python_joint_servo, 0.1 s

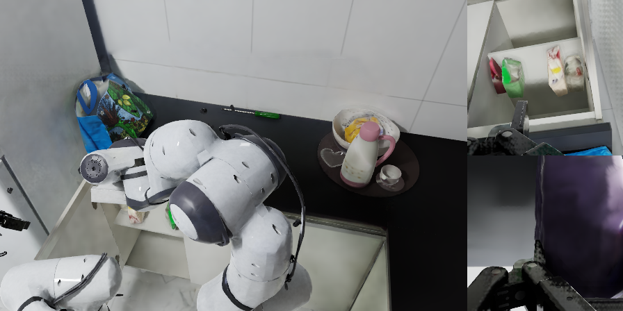R joints 19 -4 28 -135 -69 152 102, 441 194 164, 71 9 -70, -6 100 7, 60. L joints 11 -77 57 -163 33 112 47, 206 451 166, 44 -17 -88, 34 94 -1, 88. Camera -384 -193 1058, 70 5 -71, 6 -100 0
right.servo_j([0.334, -0.068, 0.492, -2.363, -1.211, 2.648, 1.785])
right.gripper.move(0.060)
left.servo_j([0.187, -1.350, 0.996, -2.851, 0.582, 1.960, 0.828])
left.gripper.move(0.088)

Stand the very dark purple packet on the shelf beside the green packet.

right.servo_j([0.361, -0.057, 0.525, -2.374, -1.226, 2.589, 1.886])
right.gripper.move(0.020)
